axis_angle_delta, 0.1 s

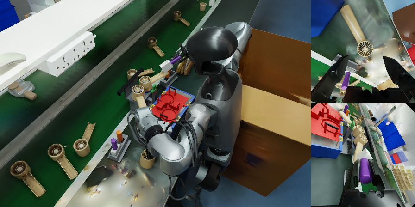R 252 -196 190, 52 75 -41, 76 -18 63, 20. L 152 221 103, -8 6 -99, -72 69 10, 81. Camera -78 568 801, 33 -59 -74, -87 -48 0

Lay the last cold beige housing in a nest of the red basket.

right position: -0.1 -0.2 -0.7; rotation: 0.01 -1.00 -0.05 0.5; gripper: 0.0
left rotation: -0.43 0.02 -0.90 0.1; gripper: 8.2
